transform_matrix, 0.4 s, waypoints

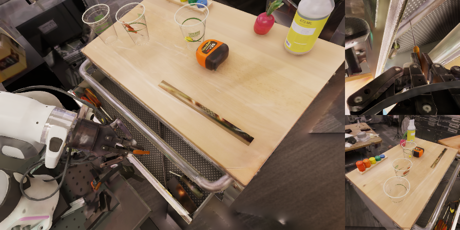R 297 -123 -26, 46 -61 -64, 88 25 40, 11. Camera 320 -372 451, 20 46 -86, 71 -68 -20
matrix: 0.086 0.884 0.459 0.297 0.750 0.246 -0.614 -0.123 -0.656 0.397 -0.642 -0.026; gripper: 0.011

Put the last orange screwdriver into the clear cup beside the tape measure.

matrix: 0.111 0.863 0.493 0.307 0.733 0.264 -0.627 -0.133 -0.671 0.431 -0.603 -0.030; gripper: 0.000
